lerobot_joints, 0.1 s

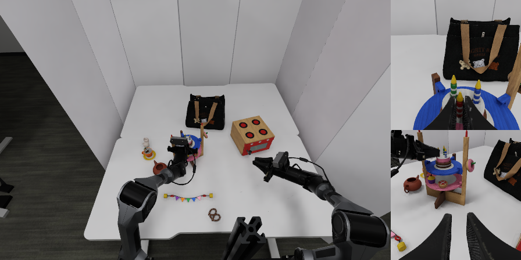R joints -13 85 -40 -82 -60 49, 349 -176 245, 58 78 -24, 80 -60 -1, 15. L joints -26 105 -61 -35 -33 26, 506 143 203, 96 -12 -26, -12 -99 0, 6. Camera -129 78 961, 68 1 -73, 0 -100 -2
{"right_j1.pos": -13.4, "right_j2.pos": 85.1, "right_j3.pos": -40.3, "right_j4.pos": -82.1, "right_j5.pos": -60.0, "right_j6.pos": 49.3, "right_grip.pos": 15, "left_j1.pos": -26.4, "left_j2.pos": 105.3, "left_j3.pos": -60.8, "left_j4.pos": -35.0, "left_j5.pos": -32.9, "left_j6.pos": 25.8, "left_grip.pos": 6}

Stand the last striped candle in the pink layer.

{"right_j1.pos": -13.4, "right_j2.pos": 85.1, "right_j3.pos": -40.3, "right_j4.pos": -82.1, "right_j5.pos": -60.0, "right_j6.pos": 49.3, "right_grip.pos": 14, "left_j1.pos": -26.2, "left_j2.pos": 105.3, "left_j3.pos": -60.9, "left_j4.pos": -34.3, "left_j5.pos": -33.0, "left_j6.pos": 24.8, "left_grip.pos": 21}
